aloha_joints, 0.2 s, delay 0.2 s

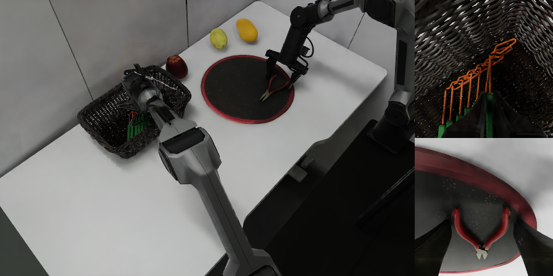R joints -3 118 -70 23 52 66, 354 -261 20, -5 34 -94, -99 -12 1, 73. L joints -14 144 -127 -7 56 28, 556 129 36, 30 -22 -93, -58 -81 1, 7. Camera -14 451 839, 38 -39 -84, -71 -71 1
[-0.243, 2.519, -2.215, -0.114, 0.985, 0.485, 0.07, -0.052, 2.054, -1.214, 0.405, 0.914, 1.144, 0.74]

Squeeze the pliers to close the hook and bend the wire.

[-0.242, 2.518, -2.212, -0.122, 0.989, 0.486, 0.00, -0.052, 2.054, -1.214, 0.405, 0.914, 1.144, 0.74]
